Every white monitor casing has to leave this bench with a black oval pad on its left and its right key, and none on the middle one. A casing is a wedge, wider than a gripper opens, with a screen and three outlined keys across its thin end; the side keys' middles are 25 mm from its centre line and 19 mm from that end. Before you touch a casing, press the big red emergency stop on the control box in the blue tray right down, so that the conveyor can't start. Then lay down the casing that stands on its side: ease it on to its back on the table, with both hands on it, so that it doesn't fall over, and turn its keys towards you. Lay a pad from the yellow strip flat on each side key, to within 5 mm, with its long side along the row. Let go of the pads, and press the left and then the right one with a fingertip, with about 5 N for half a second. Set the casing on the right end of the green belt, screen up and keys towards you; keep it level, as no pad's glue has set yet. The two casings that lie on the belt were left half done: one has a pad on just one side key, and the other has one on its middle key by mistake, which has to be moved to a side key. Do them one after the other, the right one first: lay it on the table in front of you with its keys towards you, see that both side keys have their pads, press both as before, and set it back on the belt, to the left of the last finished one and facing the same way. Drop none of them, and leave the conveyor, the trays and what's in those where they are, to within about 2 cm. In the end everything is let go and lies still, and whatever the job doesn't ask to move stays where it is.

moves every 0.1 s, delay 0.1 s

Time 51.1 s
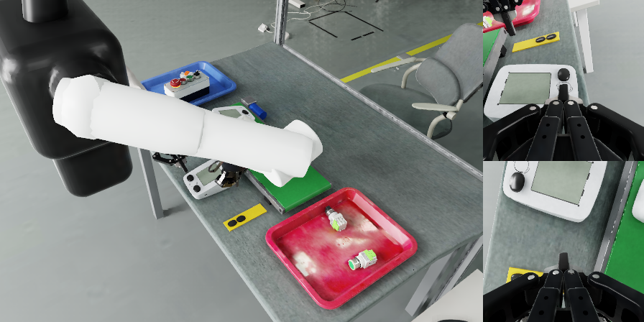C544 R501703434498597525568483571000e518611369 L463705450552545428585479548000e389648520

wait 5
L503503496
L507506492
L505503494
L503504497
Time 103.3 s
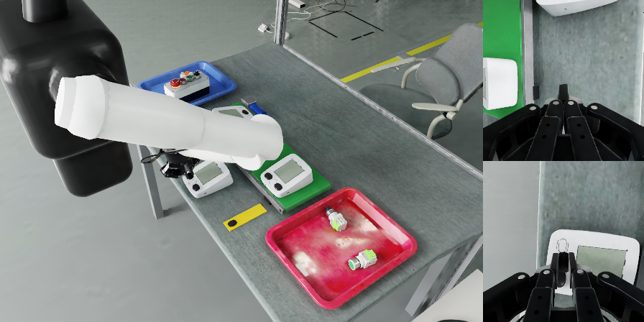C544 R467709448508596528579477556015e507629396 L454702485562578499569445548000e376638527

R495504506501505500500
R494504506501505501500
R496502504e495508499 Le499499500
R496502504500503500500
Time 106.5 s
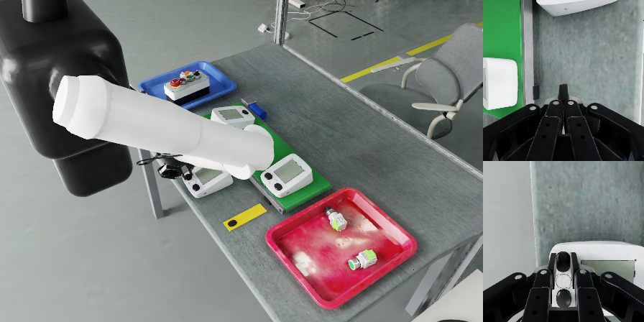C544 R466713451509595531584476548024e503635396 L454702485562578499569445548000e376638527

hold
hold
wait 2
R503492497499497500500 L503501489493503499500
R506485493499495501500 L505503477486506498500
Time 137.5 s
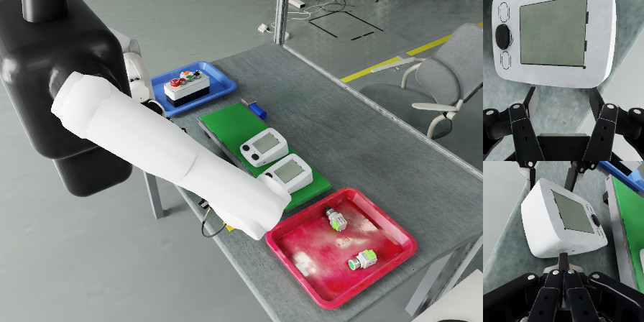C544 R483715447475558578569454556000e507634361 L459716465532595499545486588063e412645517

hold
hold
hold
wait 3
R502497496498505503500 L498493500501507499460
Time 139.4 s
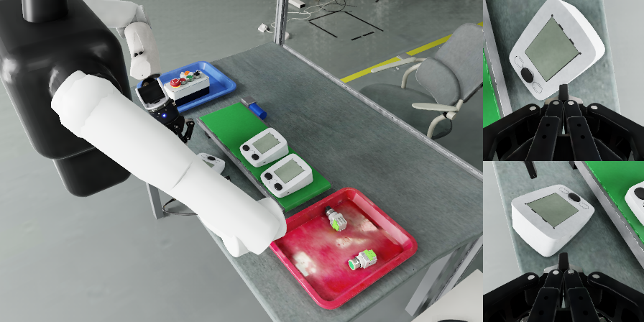C544 R481709438496570571598489516000e504634350 L463704468535592484589472535000e420625528

R484497503495512509500 L519499510503517497500
R485497504496513508500e488516502 L519498510503516497500
R484497505496513508500e487517503 L519498510504516497500
R482498504496513509500 L519499509504517497500
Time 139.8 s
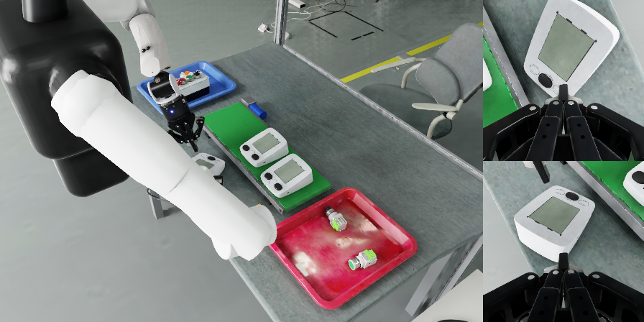C544 R476708439502575566600501497000e501638351 L469704471534592479594468510000e423620529

R482497505496512509500 L519499509503517497500
R483497505496512509500 L519499509503517497500
R484496506496512508500 L519500509504516497500
R488497504498507505500 L512499505503509498500
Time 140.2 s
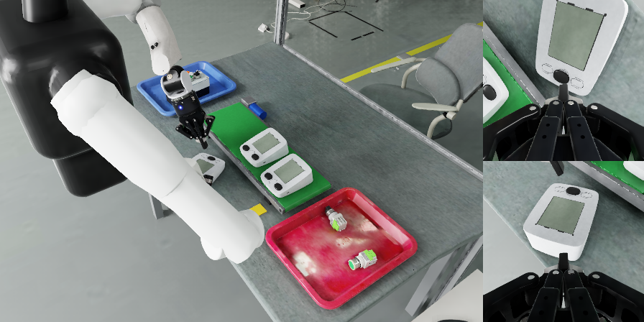C544 R470707439505580560597512477000e496644354 L476704474531592474592464485000e428615528

R489497504498506505500e483515499 L510500504502508498500
R491498502497509506500e480517498 L510502505502511498500
R487499502498508506500 L511502506502510498500
R492500502499504503500 L508501503501506499500
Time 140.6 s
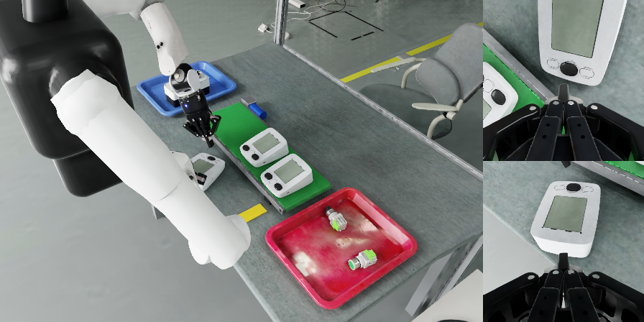C544 R466706440506582556592517466000e491650355 L480705476529591472588463470000e431613526

R494499503499503503500e485510498 L506501502501504499500
R495499502498505503500e481512497 L506502502501506499500
R491500501499505504500 L506503502502506499500
R492499502499505504500 L507503502502506498500
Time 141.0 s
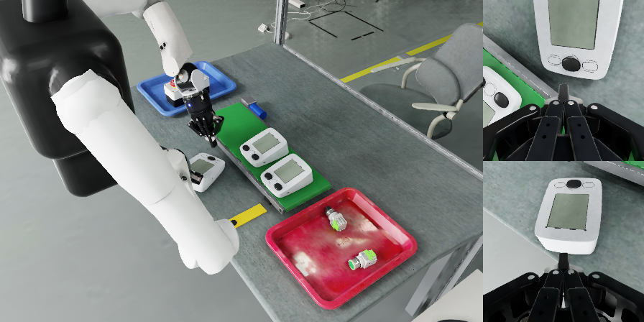C544 R464706440506584554590519460000e486653355 L482706477528592471585462463000e433612525

R494498502498505503500 L507503502501507498500
R495498503499503502500e482510497 L505501502501504499500
R497499502e483508494 L503499501
R495503498
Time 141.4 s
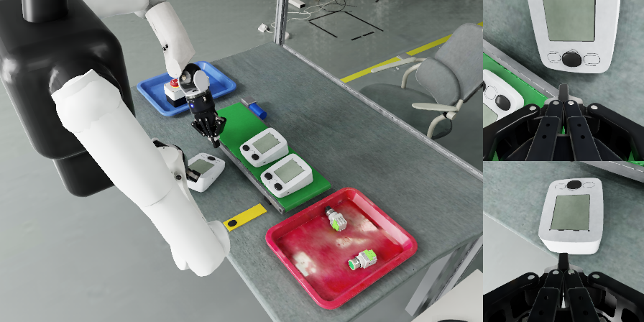C544 R462705441506585552587521456000e482656356 L483707478527591470581462456000e434612524

hold
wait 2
R500509502497500506500 L501508500
R501517503493500512500 L500517500
R503519503492501513500 L498522498
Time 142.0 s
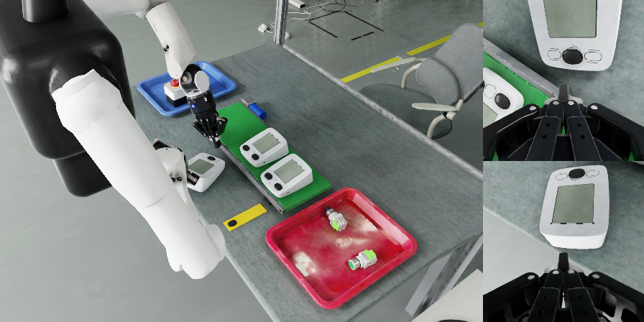C544 R461708441500587549585526454000e480657355 L484709479528592471581461456000e435613523

R503518504492500512500e491507509 L498521498
R503511503495500507500e490507506 L498513498
R500507504497501505500 L497508496
R501508504497500504500 L497507495
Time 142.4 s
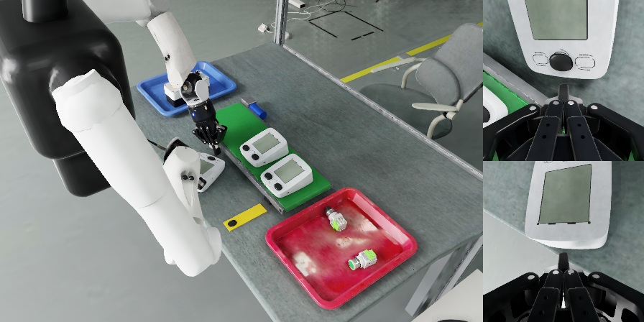C544 R461714442487591540581533451000e478659358 L483715478527592471581462456000e435618521

R503504506 L497505495
R503501505 L498502496
R502500504 L498500496
R502500504 L498500496
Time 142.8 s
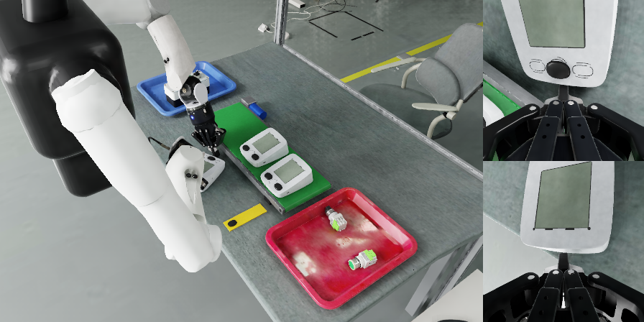C544 R462716443485591538580534451000e478659360 L482717477527592471581462456000e435619520

R502500504e495503502 L498500496
R503500505e495503502 L497499495
R503498505 L496498493
R503496505 L496496492
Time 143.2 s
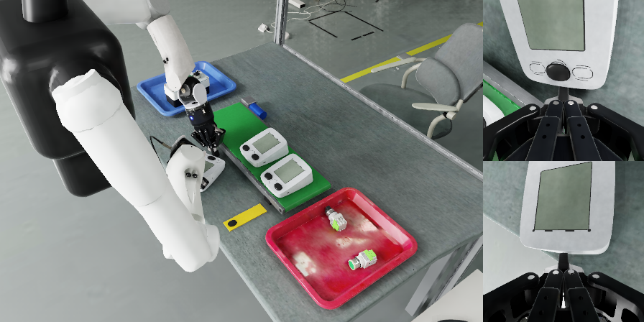C544 R462716444484591537580534451000e477660361 L482717477528592472581462456000e435619520

R504492505 L497493492
R504489505 L497491492
R505491506503501498500 L498494493
R505495505502501498500 L498497493
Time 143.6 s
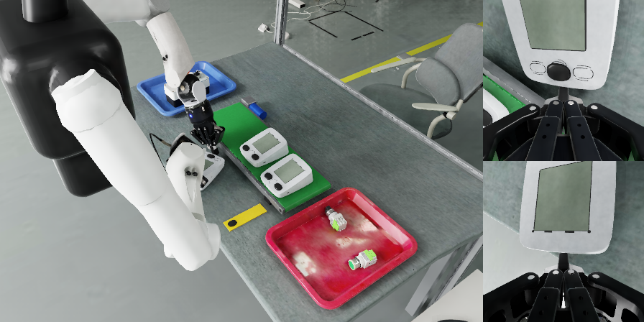C544 R461714444483591537580535450000e477660362 L482714477528592473581462456000e435618521

R505496504 L497499492
R505496504 L496500492
R504496505 L497500493
R504496505 L497500493
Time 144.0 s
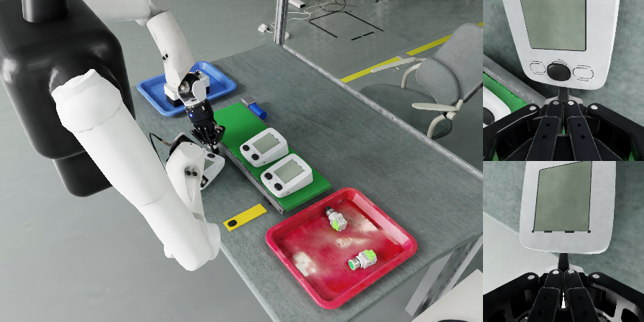C544 R462714444484592537579534450000e478659362 L482714477529592473581462456000e435617522

R505496505 L497500493
R504496505 L497500493
R504496505 L497500493
R504496505 L497500493
R504496505 L497500493
R504496505 L497500493
R504496505 L497500493
R508496503501494497500 L493500494498494503500
R511496501500488494500 L490500495499488504500
R516498498499486493500 L488500495499487505500
R516498498499485493500 L487500495499486506500
R517497499500485492500 L487500494499486505500
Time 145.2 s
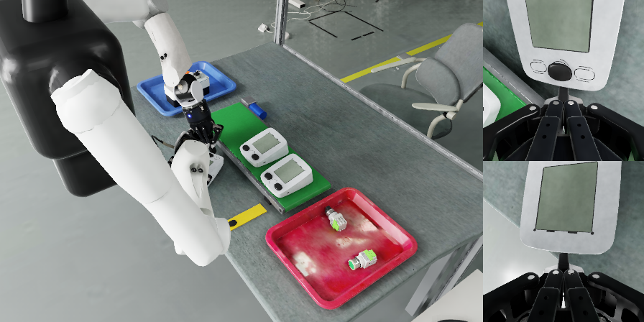C544 R464714442482593532589529465000e483657363 L480714478528594479590466471000e433619522

R516497501501485492500 L487501494498486505500
R516497501501485492500 L488501493498486505500
R516497501500485492500 L488500492498486505500
R516497502501485492500 L488500491497486505500
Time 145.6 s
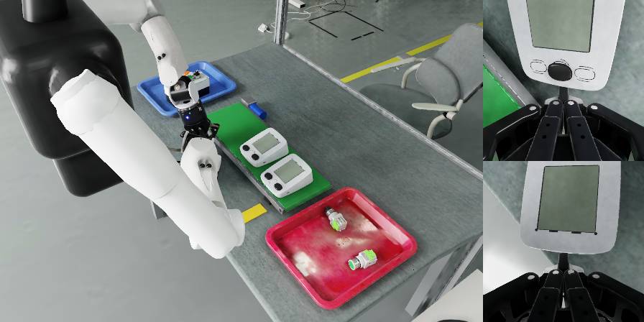C544 R469714440484595526597520486000e489653364 L476714479526596486596473492000e430621523

R516496504502485493500 L488500491497485505500
R515496505502485493500 L488499490497485505500
R515496505502485493500 L489499490497486505500
R514496506503485493500 L490499489496486504500e490513499
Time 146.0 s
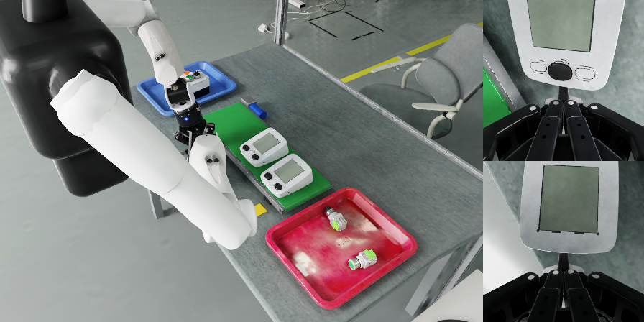C544 R475714440487597523599511509000e495649365 L472714479522597491597480515000e428624524

R513496507504485493500 L490499488496486504500e489514499
R512496508504485494500 L488500487495485505500
R512496508504485494500 L490499487495486504500
R511496509504485494500 L491499486495486503500
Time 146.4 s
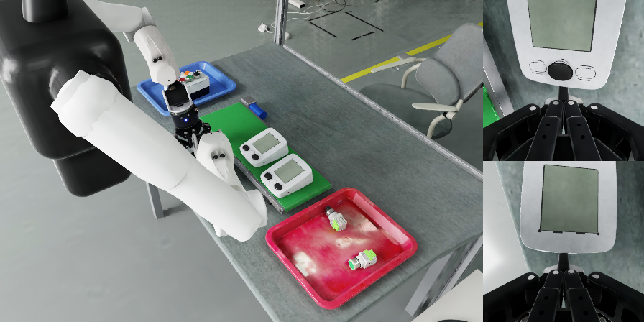C544 R480714441490597522595502532000e499645367 L468714478517598493592487537000e424628524

R510496509505485494500 L492499486495486503500
R509495510505484494500 L492498485495486503500
R508495510504484495500 L493497485495485503500
R507496511505485495500 L494498485494485504500
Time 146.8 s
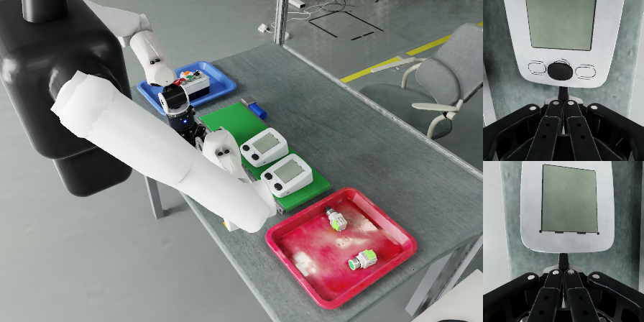C544 R485714443494597524585492552000e502641368 L464715475513599493582493557000e421632523

R506496511505485494500e504496505 L495498485494486504500
R504496511505485494500 L496497486494486503500
R503496512505485495500 L496497486494486503500
R501496512505486496500 L497498487494487502500
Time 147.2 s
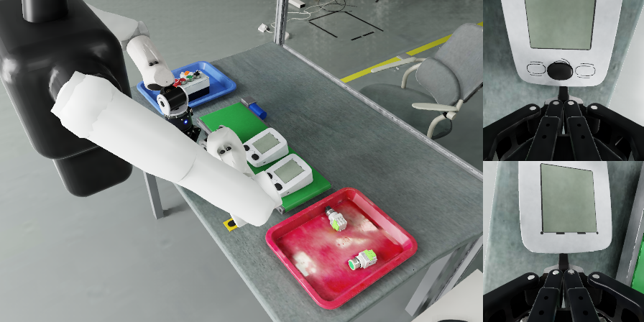C544 R490714446498596528570482569000e505639370 L461715472508599490567503574000e419635522

R500496511505488496500 L499498488495489501500
R497496509504489498500 L499497489496490501500
R497496509504490498500e508488509 L500497489495490501500
R497497510504490498500e509487510 L501497489495490500500
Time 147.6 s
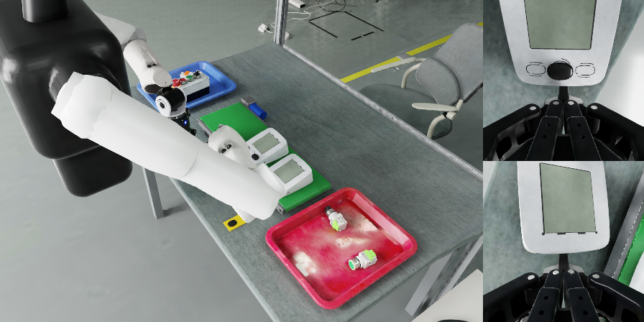C544 R492713449499595532557474578000e507636372 L459715469506599486553509584000e416638521

R498496510504489498500 L502497490495490500500
R496496508503493499500 L502497492497495499500
R494497505502497501500 L504497496
R493498504 L504497497
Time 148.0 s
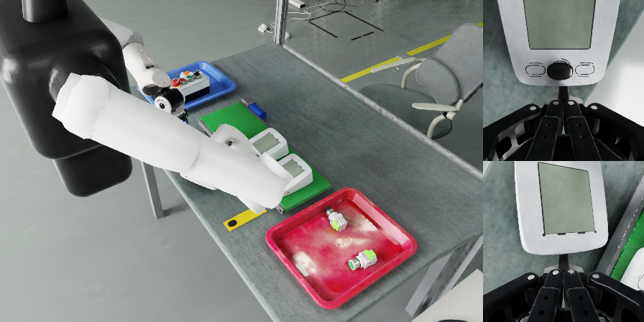C544 R494713451500594535547469583000e509633374 L458715467506598483543513589000e414640521

R492498503 L504498497
R492498503 L505498497
R493498503 L505498497
R493498503 L505497497
R492498503 L504497497
R492498503 L504497497e498503498
R493498503 L505497497
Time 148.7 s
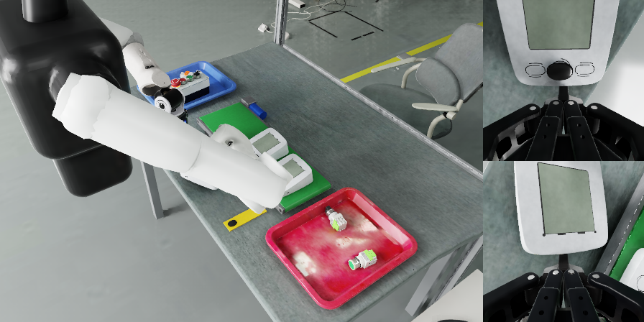C544 R494713451499594535547469583000e509633374 L458715467506598483544513589000e414640521

R493498503 L505498497
R492498503 L505498497
R493498503 L505497497
R494498506503493499500 L503497493496493500500
R496498510505486497500 L502497489494486501500
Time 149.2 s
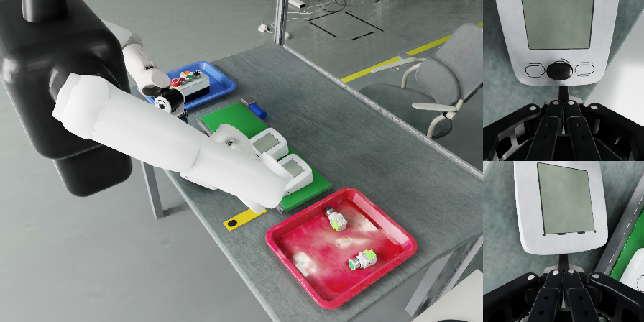C544 R494712452500593536545468583000e509632374 L458715467505598482542514590000e413641520

R496498511506484498500 L501498487494484500500
R495497511507484498500e508486511 L501498487493485500500
R494497511507484498500e508485512 L502497487493485500500
R495496512507484497500 L503497488494484499500
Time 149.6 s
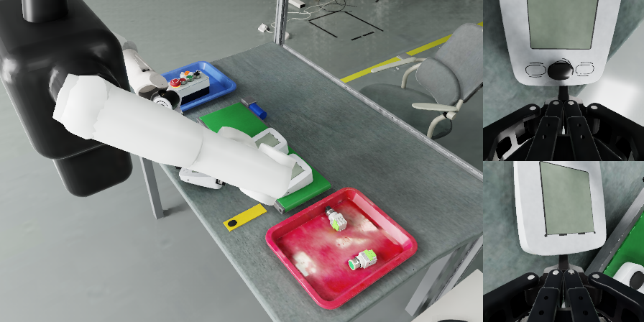C544 R495712455496590543525459588000e511629376 L456715463507597476520523595000e409645518

R494497511507485498500 L503498488493484499500
R492498510507485500500 L503498488493484499500
R492499510507484500500 L504498489494484498500
R492499510507484500500 L505498489494484498500
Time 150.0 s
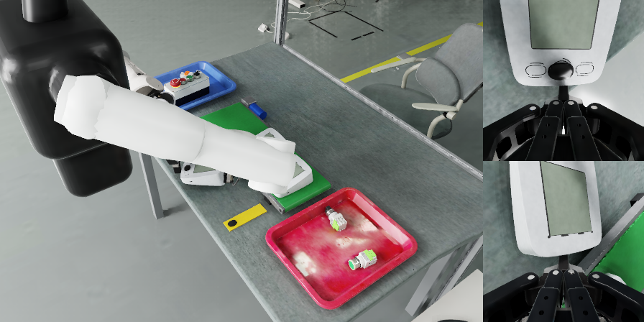C544 R495711460490585551504449586000e513626378 L456715458513594469498531595000e403650515

R491499509507485500500 L505498489494484498500
R490499508507485500500 L506497488494484497500
R489500507506484501500 L506497488494484497500e478517480
R489500507506484502500 L506498489494484497500e477517477
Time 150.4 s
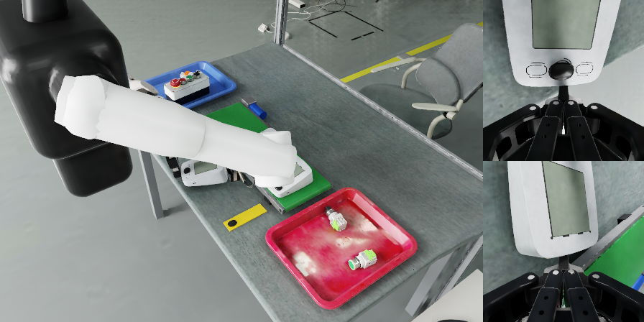C544 R494710464481580557485440579000e513625381 L457714454521591466477539589000e396655510

R487500507507484503500 L506499489493484497500
R488501507507485503500 L507498491494484496500
R488501506506485502500 L508498492495483496500
R487502504505485503500 L507498491495484497500
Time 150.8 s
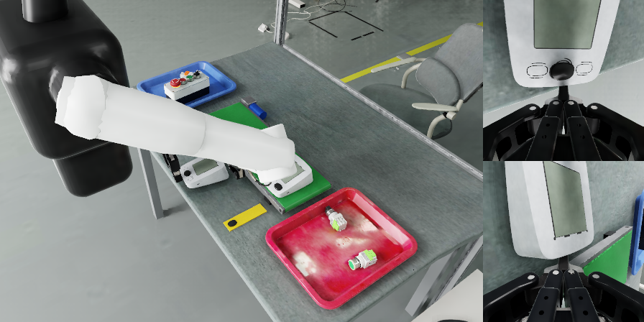C544 R492709469467573560470432567000e512625384 L458714450533587464459547578000e387661502

R488504502503490503500 L506500494496489498500
R490506500502494502500 L505501498498494498500e488507480
R491507498500496501500 L503503501500497498500e491505484
R492508497 L502504501
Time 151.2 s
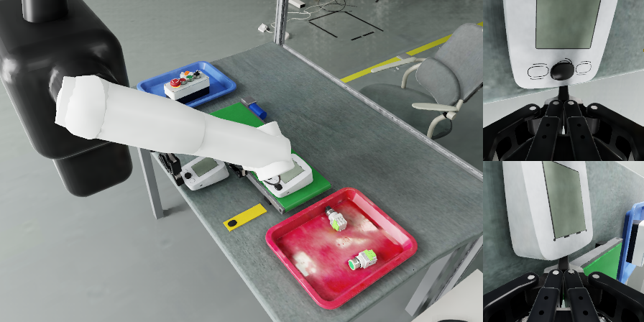C544 R490710470459569560464428559000e511627388 L459715447539585465451552570000e382664494

R494507498 L502503501
R496505499 L501502501
R497504499 L499501500
R498503500 L498501499e493502490
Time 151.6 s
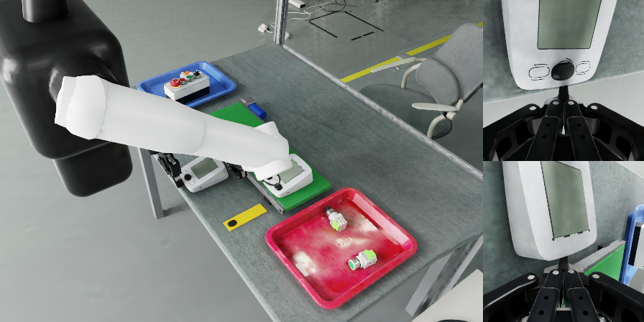C544 R490711471459570559464428559000e510628389 L459716447540585465451552570000e381665492

R501502501 L496501498e491503489
R503500502 L494501495
R504499503 L493500496
R502499503 L496500498
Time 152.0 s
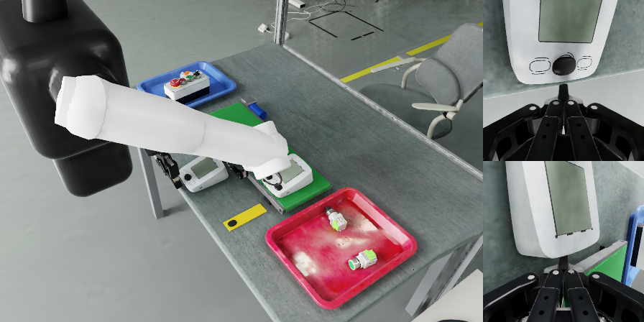C544 R491712471458570558464429560000e509628390 L458717446541585466451552570000e378665489

R500499502 L498500500
hold
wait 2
R503494498499500499535 L498498501503506500536
R506489496497500498535 L498496501507512499536
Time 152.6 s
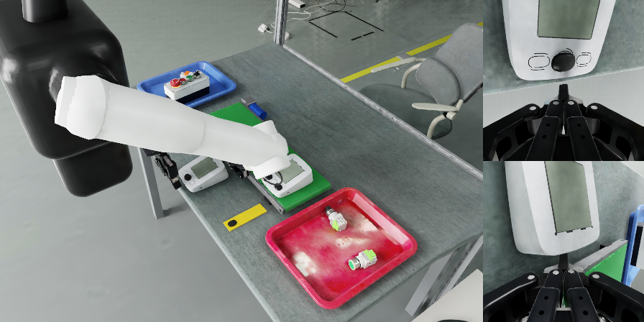C544 R491712471458570557464429560005e510628390 L457716445540585465452552571004e378665490

R512485493494500497526 L500493504509515498527
R514483491493500496507 L500493504509516497508
R514482489493500496500 L501493505509516497500e511497510
R514483487492500496500 L500493504509516498500e510498507
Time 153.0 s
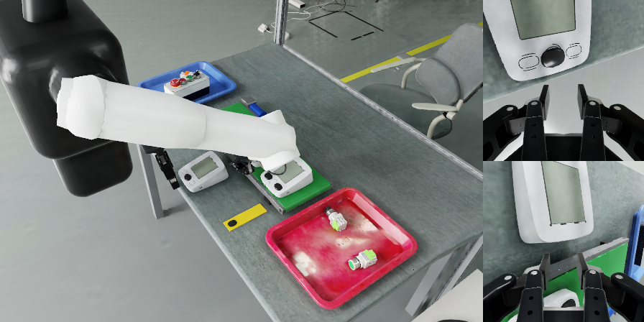C544 R494706468460576551461436566034e513621389 L456714446534588468471543586036e384663496

R511487484492499495500 L500492501508515498500
R509490482492499495500 L501492502508515497500
R507495478492500495500 L501493504509516497500
R505498477492500495500 L501493503509516497500
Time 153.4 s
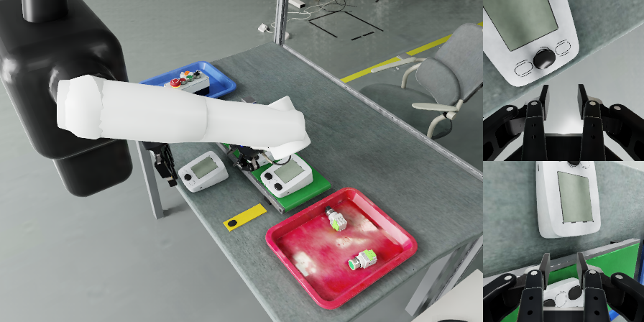C544 R497702462465584541456447573034e517613387 L455711446530591471493532594036e389661500

R502502474492499496500 L503493503509516497500e513496505
R501503474492499496500 L503494503509516498500e512497504
R501504473492500496500 L503494501508515498500
R501504473492500496500 L504494502508515497500
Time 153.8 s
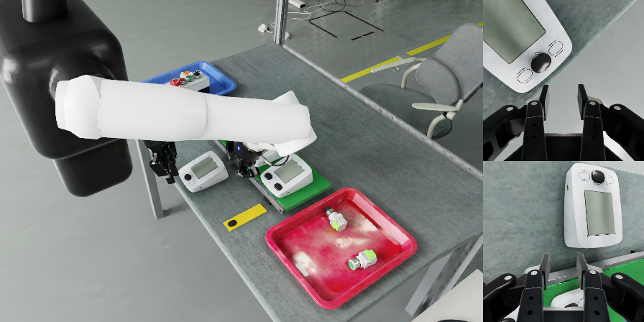C544 R498703451470591530453459578034e518609384 L455709447526594477517519597036e395659503

R501504472492500496500 L505494502508516497500
R500504473492499495500 L506494502509516497500
R500504473491499495500 L507494502509515497500
R500504473492500496500 L507495502508516498500
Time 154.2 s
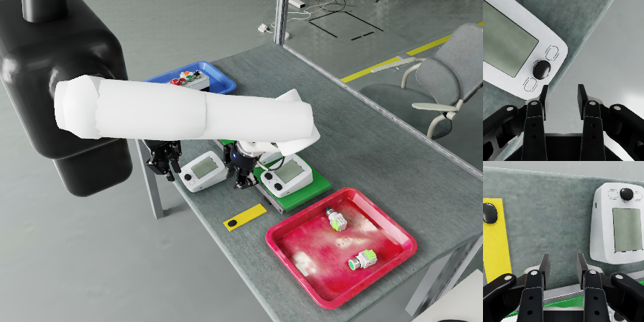C544 R497706440476595518450472582034e519606382 L456707448525595483539506592036e402656506

R500504473492500496500 L508495502509516498500
R500505472491500496500e501489504 L509496503509515497500
R499504474492499496500e501487509 L509496501508515497500e526486505
R500502479493498496500 L507497502508514498500e525485505
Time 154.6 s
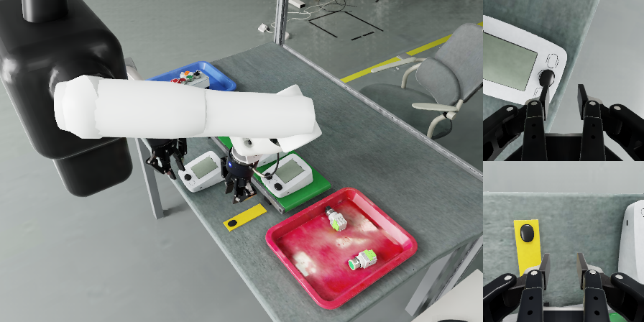C544 R497708428481598506449485585034e519603381 L458706448524596489559494580036e410653508

R500501485495499498500 L508496503506510498500
R499502488496500498500 L506497502505508498500
R500502487496500498500e499490513 L505498501505509498500
R499502488497499499500e499487517 L504498501504508499500
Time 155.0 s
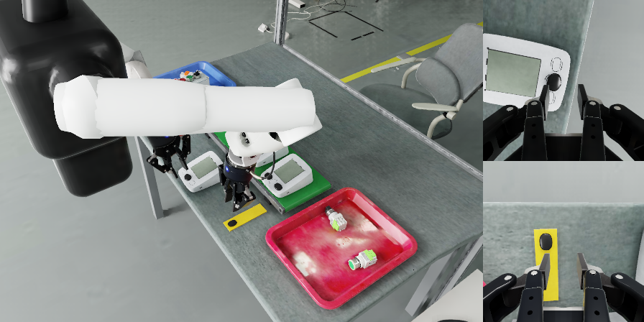C544 R497709421485599499448493585034e519601383 L460705448525597494571486569036e417649509

R502500493497498497500 L504498501504506499500e515489502
R500500495 L502499501502503500500e514490502
R499500495 L505497501502504499500
R500501493498500499500e498491514 L504498501504506499500
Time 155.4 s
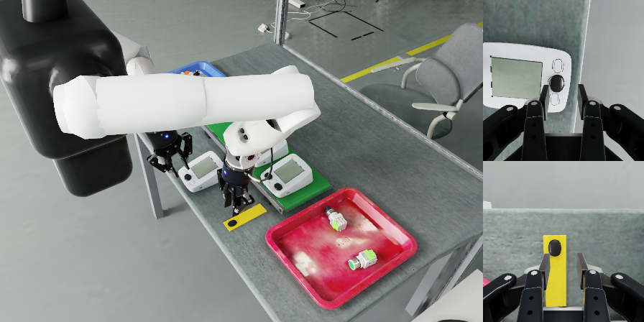C544 R497710419487599496447497585034e519598387 L461705449525597496576483563036e422646510

R500501491e497490517 L504498501504507499500
R501500495498498498500 L504498501504507499500
R500500495 L503499501503505499500e513490501
R500500497 L502499500e510492501
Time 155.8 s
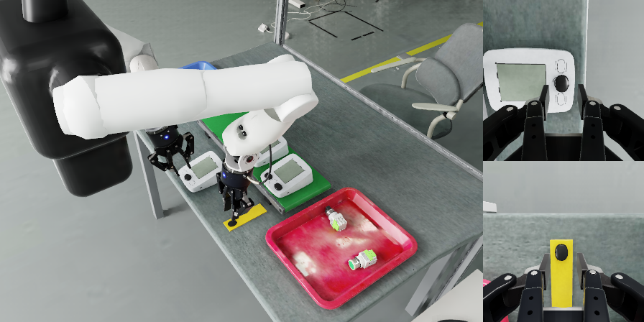C544 R497710416488599493447499585034e518596391 L462704449526597498581479555036e425644510

Re499497506 L503498500
Re499497506
hold
hold
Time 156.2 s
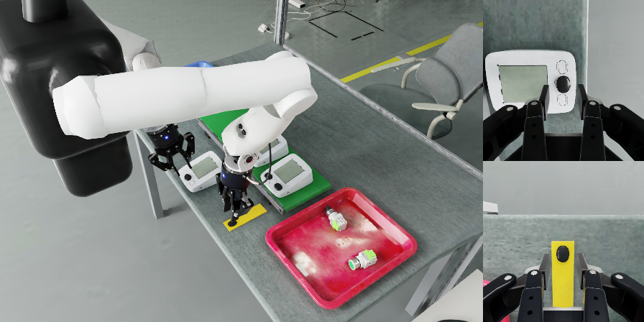C544 R497710415488599493447500585034e518595393 L462704449527596499582478553036e427642510

hold
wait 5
L501507501
L503512502500499500500
L502512501
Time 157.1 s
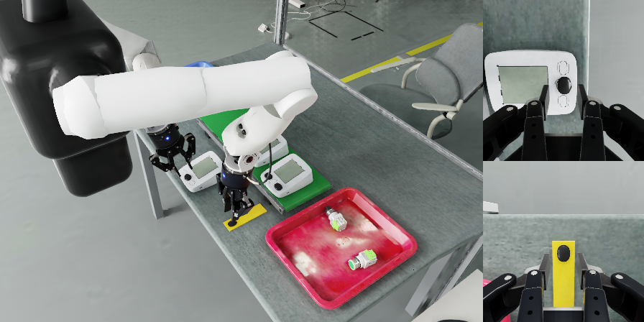C544 R497710415489599493447500585034e518595393 L463706449527596499581478554036e427642509

L501508500
L500507500
L501507500
L501506500e504498499
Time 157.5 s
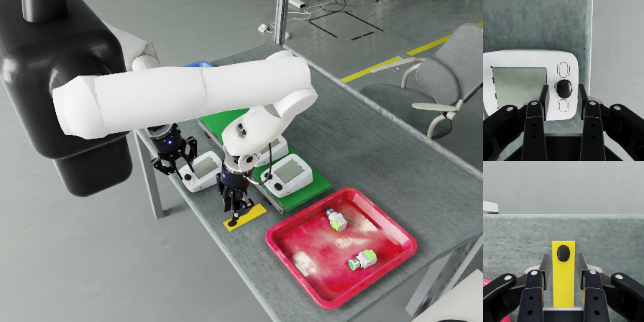C544 R497710415489599493447500585034e518595393 L464709450527596499581478554036e426643509

L501506500e504498499
L502505501
L501504500
L500503500
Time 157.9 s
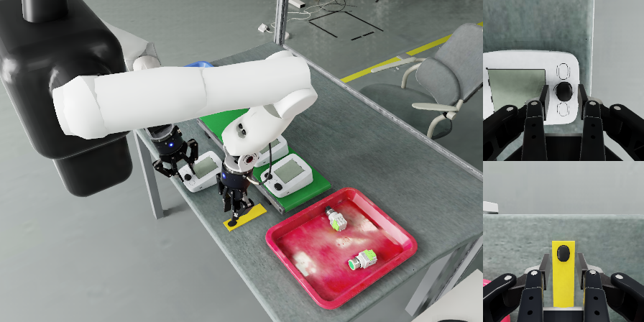C544 R497710415489599493447500585034e518595393 L464711450527596499581478554036e427643508

L500502499
hold
hold
hold
